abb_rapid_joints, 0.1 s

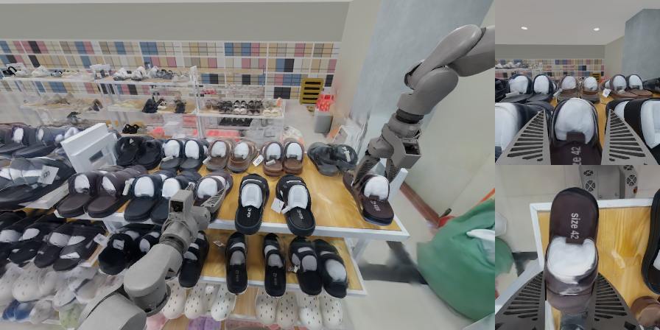R joints 61 -47 -151 -75 -24 57 31, 438 -393 103, 18 -4 -98, 16 99 -1, 87. L joints 100 29 11 -132 -20 12 18, 418 160 80, 98 -15 -13, -15 -99 0, 105. Base. Camera -100 26 515, 84 0 -55, 0 -100 0
T_ROB_R: MoveAbsJ [60.9,-47.1,-151.5,-75.0,-23.7,57.0,30.9], vmax, fine, tool0;
T_ROB_R: g_MoveTo 86.8;
T_ROB_L: MoveAbsJ [99.8,28.5,11.1,-132.3,-20.5,12.2,18.2], vmax, fine, tool0;
T_ROB_L: g_MoveTo 105.1;
Set_base [0.0,0.0,0.0];

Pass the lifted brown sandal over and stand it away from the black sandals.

T_ROB_R: MoveAbsJ [59.6,-47.5,-150.9,-74.2,-26.7,57.3,28.4], vmax, fine, tool0;
T_ROB_R: g_MoveTo 47.6;
T_ROB_L: MoveAbsJ [99.2,28.4,11.5,-131.1,-20.3,11.8,17.6], vmax, fine, tool0;
T_ROB_L: g_MoveTo 105.5;
Set_base [0.0,-0.2,0.0];
